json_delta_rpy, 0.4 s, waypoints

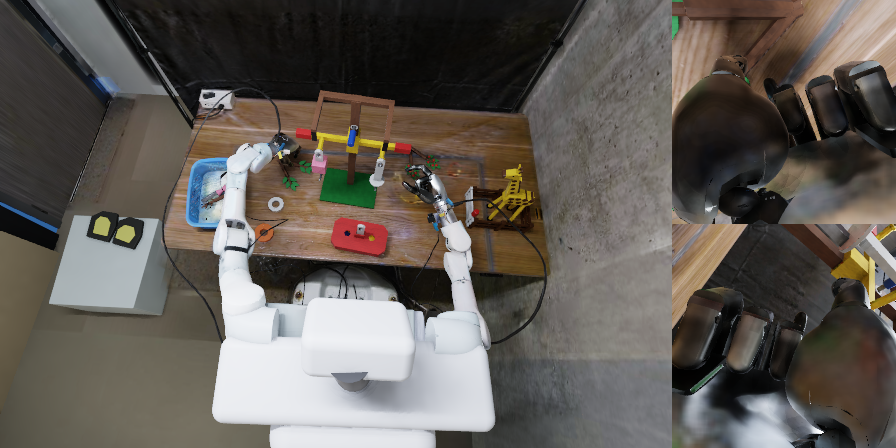R 547 -179 206, 22 97 10, -97 22 1, 42, tips -30 -135 240, -28 -187 242, -7 -144 142, 13 -145 137, 32 -150 128. L 699 251 32, 1 -1 -100, 97 -23 1, 25, tips -33 151 231, -33 185 232, -12 152 144, 5 158 133, 24 163 123. Camera -47 28 1254, 36 2 -93, 6 -100 0

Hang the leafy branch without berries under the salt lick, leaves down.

{"right": {"position": {"x": -0.1, "y": 0.0, "z": -0.1}, "rotation": {"roll": -0.1, "pitch": 0.0, "yaw": 0.0}, "grip": 0.47, "thumb": {"thumb_x": -0.1, "thumb_y": -0.3, "thumb_z": 0.0}, "index": {"index_x": 0.0, "index_y": 0.2, "index_z": 0.0}}, "left": {"position": {"x": -2.1, "y": 0.3, "z": -25.0}, "rotation": {"roll": 0.3, "pitch": 0.7, "yaw": 0.4}, "grip": 0.11, "thumb": {"thumb_x": 2.7, "thumb_y": 5.6, "thumb_z": -2.4}, "index": {"index_x": 2.0, "index_y": -6.8, "index_z": -2.4}}}
